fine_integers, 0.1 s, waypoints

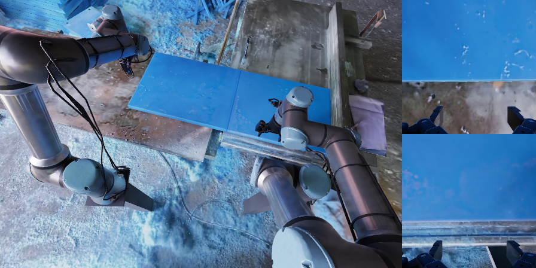R 225 -313 93, 0 0 -100, -25 -97 0, 88. L 628 374 84, 0 0 -100, -97 25 0, 88. Camera -162 5 908, 44 -1 -90, 2 -100 2
22529,-31295,9262,31155,-3977,-28,8759,62784,37409,8395,-19284,24795,66,8760

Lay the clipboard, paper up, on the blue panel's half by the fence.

22591,-31307,9231,31135,-4110,-47,8760,62797,37448,8489,-19113,24927,66,8760
